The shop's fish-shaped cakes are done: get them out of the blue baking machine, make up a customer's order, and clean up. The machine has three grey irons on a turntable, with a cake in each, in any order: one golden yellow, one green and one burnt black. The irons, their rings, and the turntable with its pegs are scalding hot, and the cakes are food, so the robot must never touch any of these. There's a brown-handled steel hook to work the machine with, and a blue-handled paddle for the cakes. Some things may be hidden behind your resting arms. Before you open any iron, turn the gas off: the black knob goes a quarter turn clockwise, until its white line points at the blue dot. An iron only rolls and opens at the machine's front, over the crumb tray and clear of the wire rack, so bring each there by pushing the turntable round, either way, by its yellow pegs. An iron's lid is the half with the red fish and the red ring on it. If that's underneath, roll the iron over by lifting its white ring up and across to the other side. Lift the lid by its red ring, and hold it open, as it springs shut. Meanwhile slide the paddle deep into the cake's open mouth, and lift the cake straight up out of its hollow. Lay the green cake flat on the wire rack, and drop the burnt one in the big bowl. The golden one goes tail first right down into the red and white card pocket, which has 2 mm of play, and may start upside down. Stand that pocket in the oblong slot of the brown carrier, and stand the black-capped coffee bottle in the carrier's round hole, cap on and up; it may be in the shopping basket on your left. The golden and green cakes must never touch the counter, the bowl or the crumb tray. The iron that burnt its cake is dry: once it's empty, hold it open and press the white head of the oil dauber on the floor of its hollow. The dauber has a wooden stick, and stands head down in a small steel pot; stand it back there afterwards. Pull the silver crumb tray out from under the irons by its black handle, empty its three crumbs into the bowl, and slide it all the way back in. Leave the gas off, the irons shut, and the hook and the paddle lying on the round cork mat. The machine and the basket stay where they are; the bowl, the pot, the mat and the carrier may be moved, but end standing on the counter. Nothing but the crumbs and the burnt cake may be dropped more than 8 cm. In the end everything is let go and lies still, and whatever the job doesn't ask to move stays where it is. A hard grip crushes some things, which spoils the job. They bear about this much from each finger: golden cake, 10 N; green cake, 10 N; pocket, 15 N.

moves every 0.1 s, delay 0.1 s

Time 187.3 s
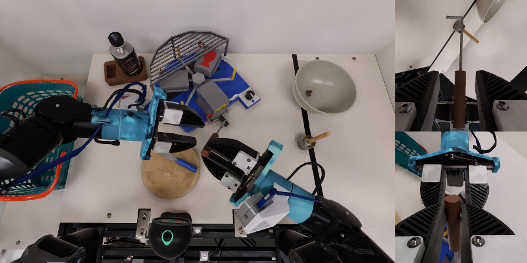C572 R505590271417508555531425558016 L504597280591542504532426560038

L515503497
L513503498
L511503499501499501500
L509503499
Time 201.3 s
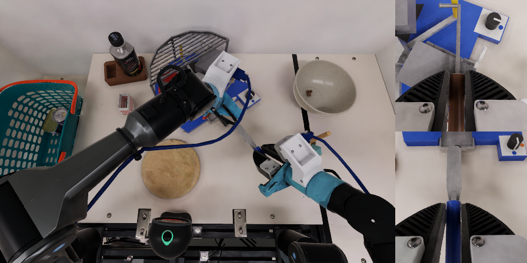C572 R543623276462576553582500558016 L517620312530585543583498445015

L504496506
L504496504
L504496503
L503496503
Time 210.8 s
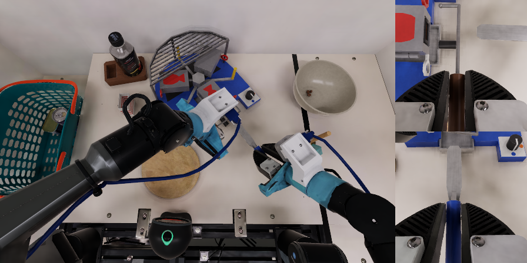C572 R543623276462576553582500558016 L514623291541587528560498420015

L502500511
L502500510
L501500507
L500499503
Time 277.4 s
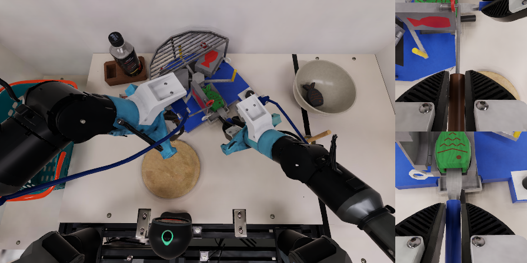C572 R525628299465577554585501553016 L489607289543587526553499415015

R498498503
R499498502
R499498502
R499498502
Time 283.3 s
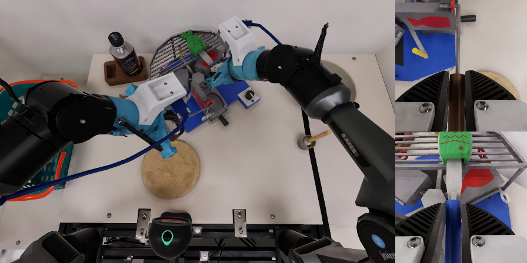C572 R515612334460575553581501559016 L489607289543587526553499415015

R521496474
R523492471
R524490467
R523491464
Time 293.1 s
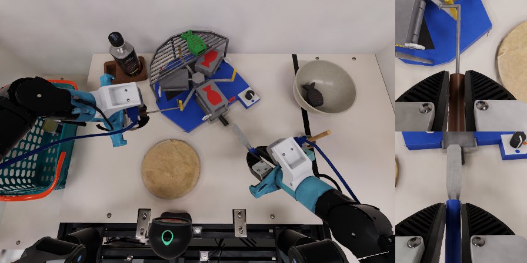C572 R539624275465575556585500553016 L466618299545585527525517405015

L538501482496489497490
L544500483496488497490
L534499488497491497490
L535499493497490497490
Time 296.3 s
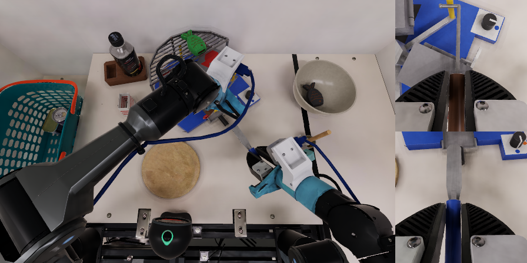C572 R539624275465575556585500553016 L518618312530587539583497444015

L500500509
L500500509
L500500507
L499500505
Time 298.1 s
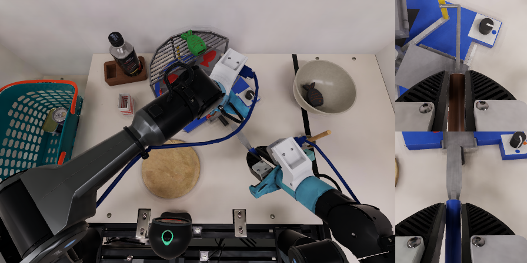C572 R539624275465575556585500553016 L521618311531585542582498443015

L502501463497521503490
L493504463496523503490
L489505465496521503490
L490505471496516502490
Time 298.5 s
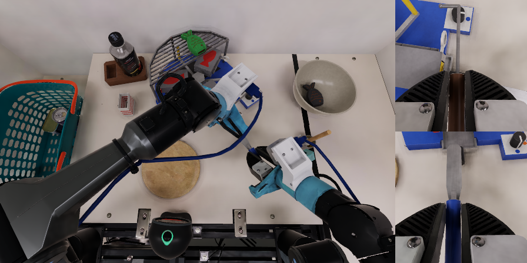C572 R539624275465575556585500553016 L522618302538585535567500426015

L490507479496509502490
L490509484496505501490
L489511486496503501490
L490510487496502501490
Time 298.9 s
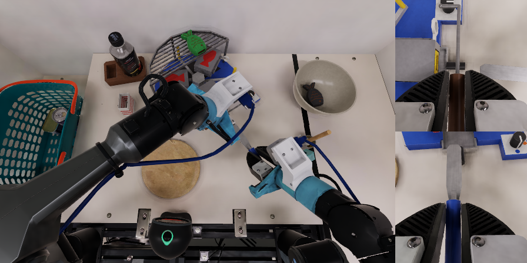C572 R539624275465575556585500553016 L519619299541586531560501420015

L491509487496501501490
L492508488496501501490
L492508487496501501490
L492508487496501501490
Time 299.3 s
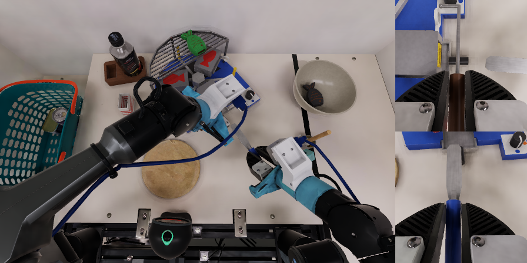C572 R539624275465575556585500553016 L517621299541586531559501419015

L495506487496501501490
L496505488496501501490
L497504488495501501490
L497504488495501501490
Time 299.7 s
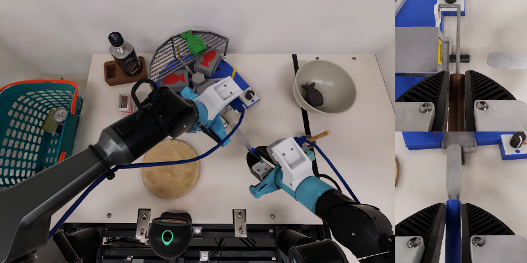C572 R539624275465575556585500553016 L516622298541586531558502419015

L497504488495500500490
L497504488496500501490
L498504489496500501490
L498502492497500501490
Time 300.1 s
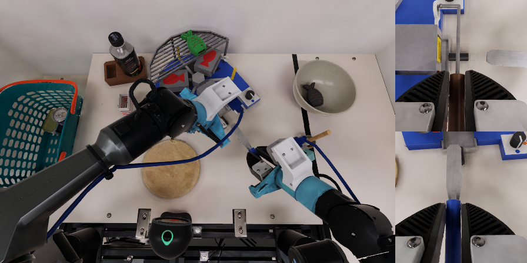C572 R539624275465575556585500553016 L515622298541586530558500419015

L498502494
L499501496
L500501497
hold
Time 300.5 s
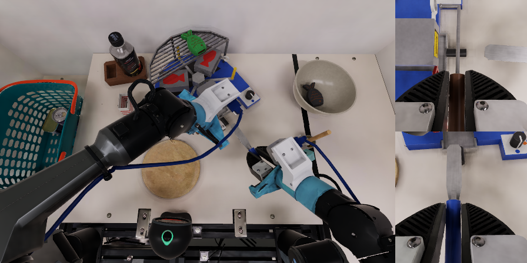C572 R539624275465575556585500553016 L515623296541587528559499419015

hold
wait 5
L496500507
L491500513
L488500517
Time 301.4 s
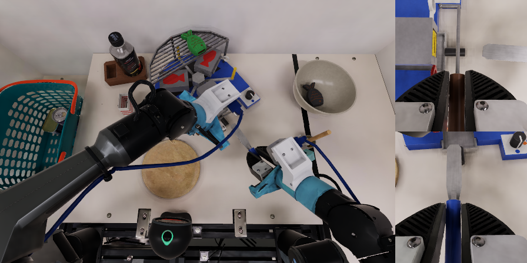C572 R539624275465575556585500553016 L515623296541587528559499419015

L487499521
L493499516
L497500509
L500503505
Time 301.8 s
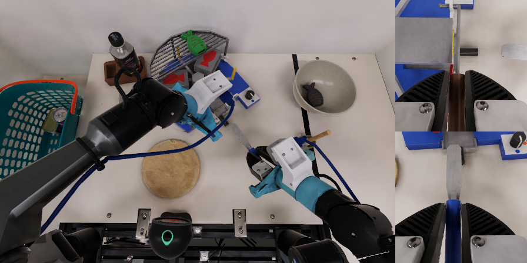C572 R539624275465575556585500553016 L511622301541587529559499419015

L501503503
L497492500
L494481496
L487476491
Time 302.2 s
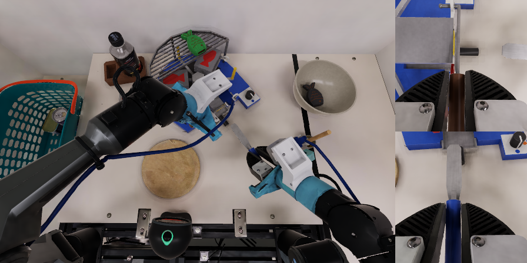C572 R539624275465575556585500553016 L510621300541587528559498419015

L480472487
L473478484
L469488482
L468499481
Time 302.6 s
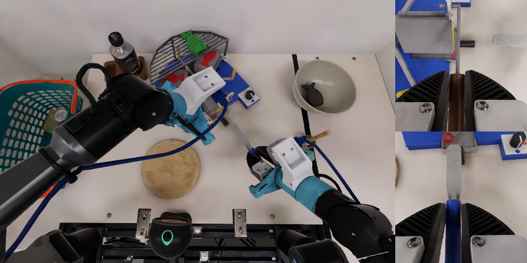C572 R539624275465575556585500553016 L505613296541587528559498419015

L469506481
L473514484
L476520487
L482526491
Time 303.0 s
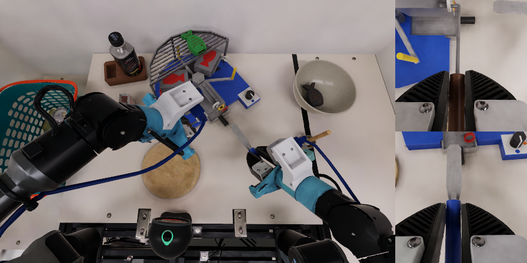C572 R539624275465575556585500553016 L495616288540587527558498419015

L486530494
L493529499
L497526502
L502522505
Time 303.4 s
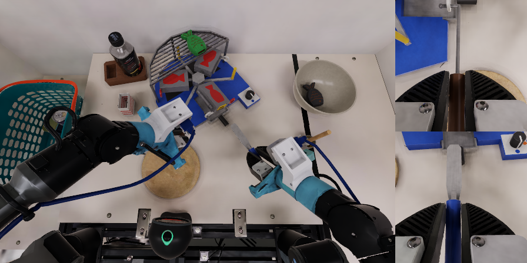C572 R539624275465575556585500553016 L491624286541587527558498419015

L504522507
L503517505
L501512503
L499507503
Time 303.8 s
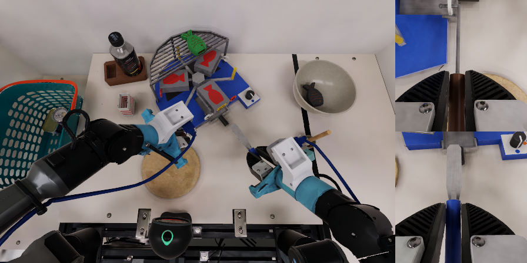C572 R539624275465575556585500553016 L491629287542587528558498419015

L499506503
L500502499
L501498494
L509497484
L516497475
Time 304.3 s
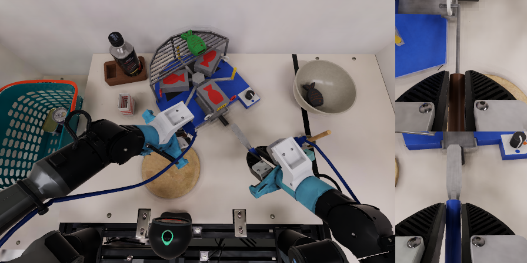C572 R539624275465575556585500553016 L492629286542587528559498419015

L525492486
L531487503
L530484514
L529485518
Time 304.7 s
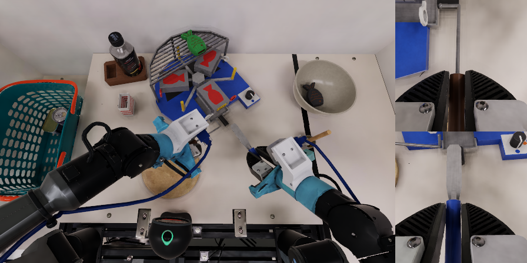C572 R539624275465575556585500553016 L501627282542587528559498419015

L526488517
L522490515
L518492513
L513494509
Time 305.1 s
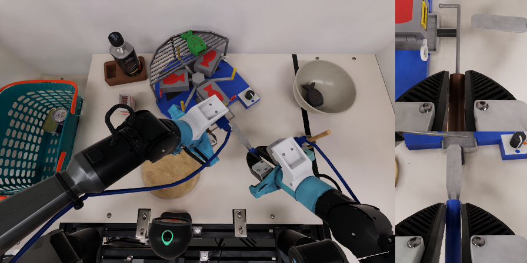C572 R539624275465575556585500553016 L510623287542586528559497419015

L509498510
L505501510
L503503511
L502503511
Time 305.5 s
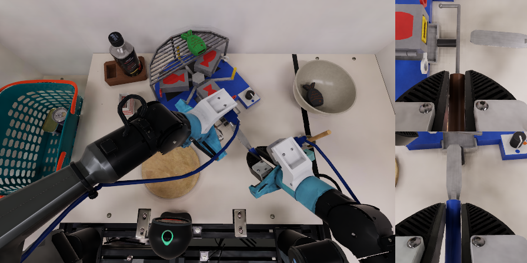C572 R539624275465575556585500553016 L513622290542587528559497419015

L501502511
L501501512
L501501511
L501500508
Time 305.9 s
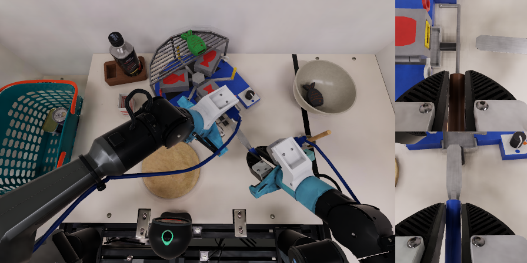C572 R539624275465575556585500553016 L514623293541587528559498419015

L500500505
L500499503
L500499503
L500499503
L500499502
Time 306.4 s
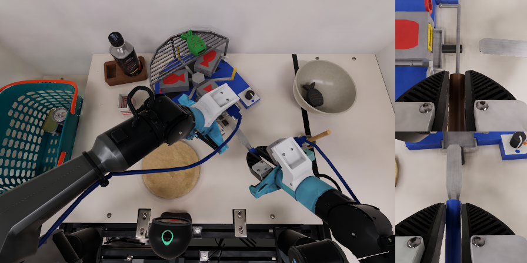C572 R539624275465575556585500553016 L514623294541587528559498419015

hold
hold
hold
L495500507
L490501513
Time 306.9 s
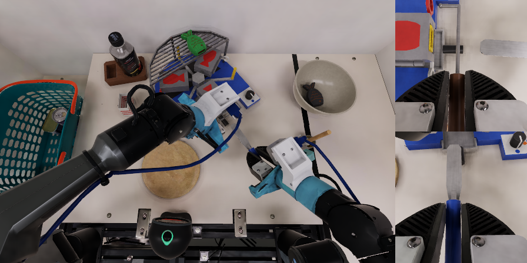C572 R539624275465575556585500553016 L514623294541587528559499419015

L487501518
L486500520
L492500512
L497500505
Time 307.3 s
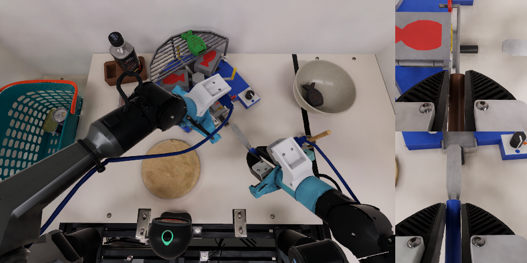C572 R539624275465575556585500553016 L510624300540587528559499419015

hold
hold
L500495498
L500490497
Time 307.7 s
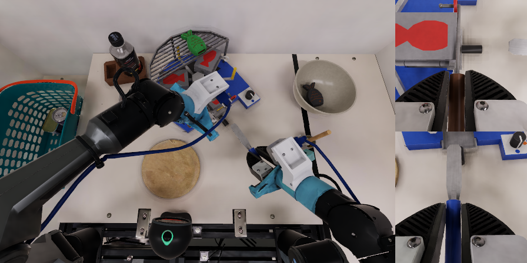C572 R539624275465575556585500553016 L509624301540587528558499419015

R498504514500497500490 L497481495
R496509528500494500490 L494473493
R495508534501494500490 L493470493
R491502535503496501490 L486466490
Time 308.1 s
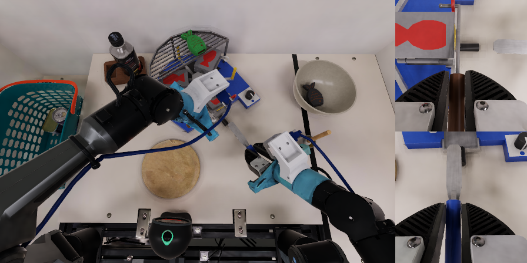C572 R538627279462576553582501557016 L509620300540588527558498419015

R488499533503498500490 L480465487
R491497523 L474470484
R494497512 L473478483
R497497504 L475485485
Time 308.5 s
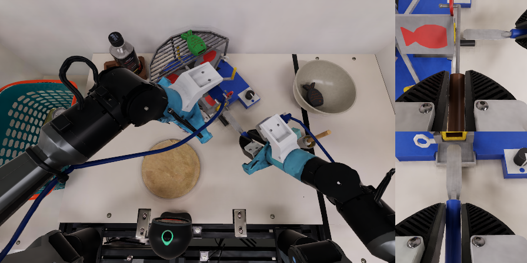C572 R536628288462575553581501558016 L503610296541587527558498419015

R498497502 L484491490
R498498502 L486495491
R498498502 L487497491
R498498502 L486498491
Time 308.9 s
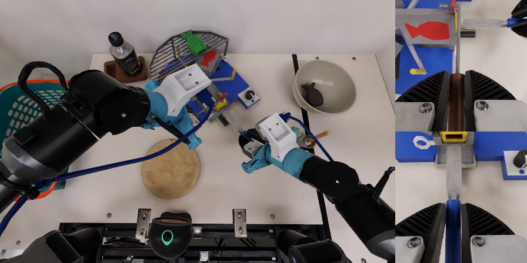C572 R536628289461575553581500558016 L498607292541587527559498419015

R499498501 L488498492
L489499493
L490499493
L490500493
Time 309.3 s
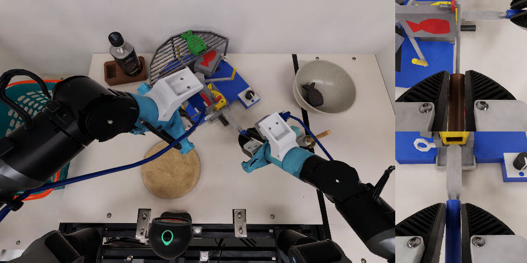C572 R535628289461575554581500558016 L495606290541587528558498419015

L491500493
L494500495
L496500497
L498500498
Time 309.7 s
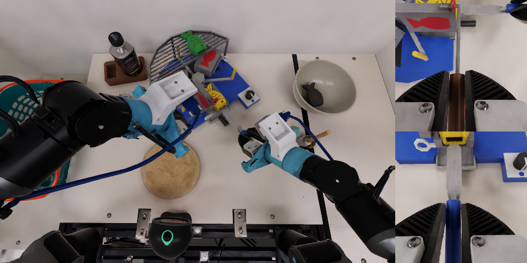C572 R535628289461575554581500558016 L493606289541587528558498419015

L498499498
L498499499
L498499499
hold
hold
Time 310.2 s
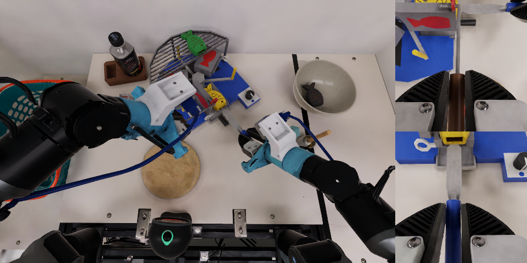C572 R535628289461575554581500558016 L492607288541587528558498419015

hold
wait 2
R499500502
R497500503
R497500504
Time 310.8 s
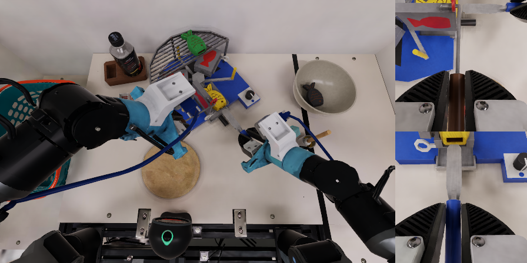C572 R535627289461575554581500559016 L492606288541587528559498419015

R497501505
R498501506
R498501507
R499502507
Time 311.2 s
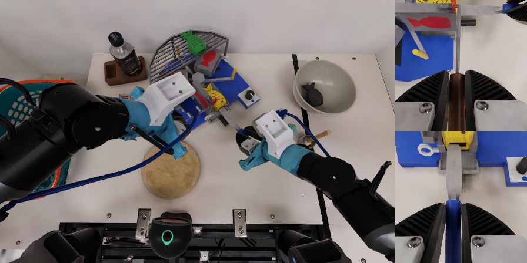C572 R533627290460575553581501559016 L492606288541587528559498419015

R499502507
R498502508
R497501509
R498501508
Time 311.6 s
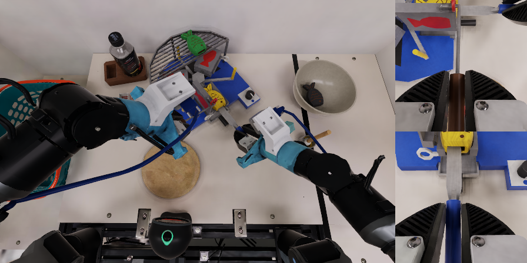C572 R532627292460575553581501559016 L492606288541587528559498419015

R498501507
R498501508
R498502507
R497502508
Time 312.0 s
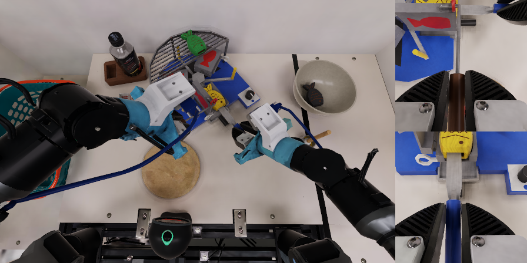C572 R531627294460575553581501559016 L492606288541587528559498419015

R497502508
R498501507
R498501507
R497501508
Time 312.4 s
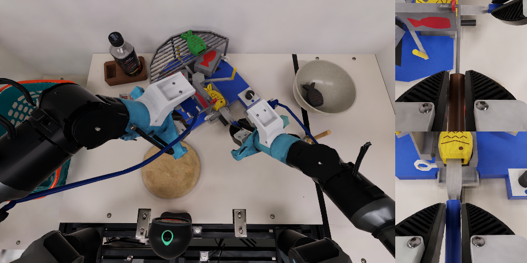C572 R529627296460575553581501559016 L492606288541587528559498419015

R497502507
R497502507
R497502508
R497501507
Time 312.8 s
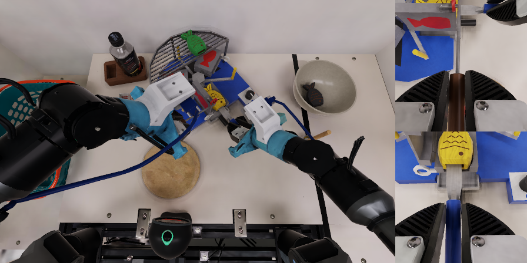C572 R528627298461575553581501558016 L492606288541587528559498419015

R497501507
R497501508
R497502507
R499502505
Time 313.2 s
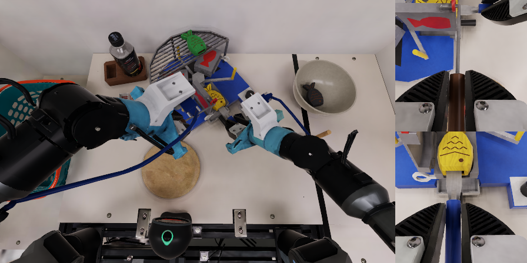C572 R527627300461575553581501558016 L492606288541587528559498419015

R500502503
R501501502
R501501502
R501501502
R501501501
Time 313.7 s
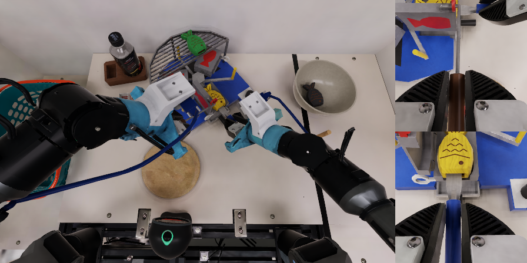C572 R526627301461575553581501559016 L492606288541587528559498419015

R501501501
hold
hold
hold
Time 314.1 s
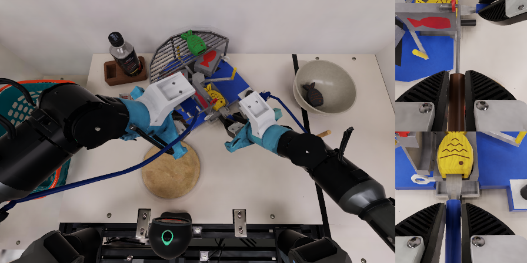C572 R526628301461575553581500559016 L492606288541587528559498419015

hold
R501493500
R500486500
R500480500
R500476499
R507475495
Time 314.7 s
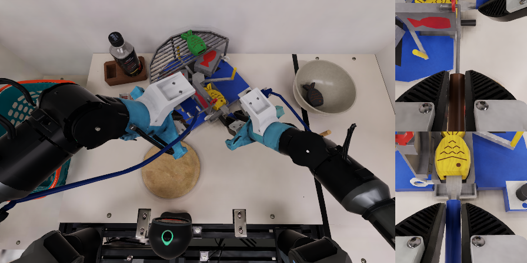C572 R527625302462576553581500558016 L492606288541587528559498419015

R514474493
R512481494
R507488497
R502492499
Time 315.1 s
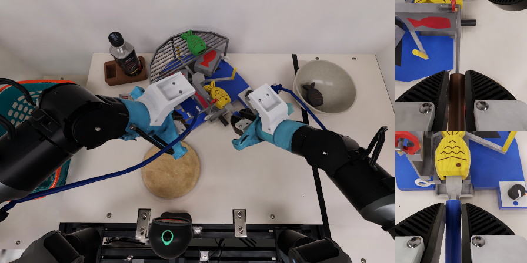C572 R529619300462576552581501559016 L492606288541587528559498419015

R501493499
R501493500
R501493500
R501494500
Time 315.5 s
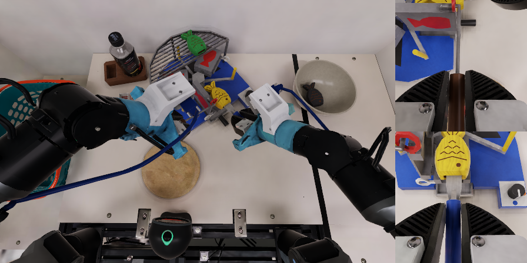C572 R529619300462576552581500559016 L492606288541587528559498419015

R501497500
hold
hold
hold
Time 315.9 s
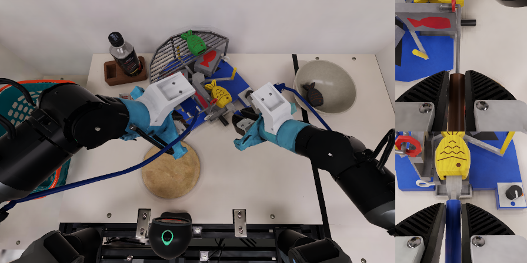C572 R530618300461576553581500559016 L492606288541587528559498419015

hold
R510499489
R521498478
R520500478
R521502474
R523502471497499500490
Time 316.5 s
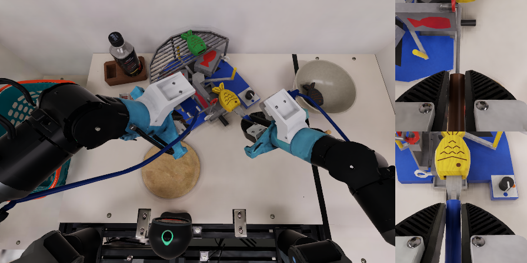C572 R536616295462575554581499558016 L492606288541587528559498419015

R520502475
R519503472
R520504468
R516505471
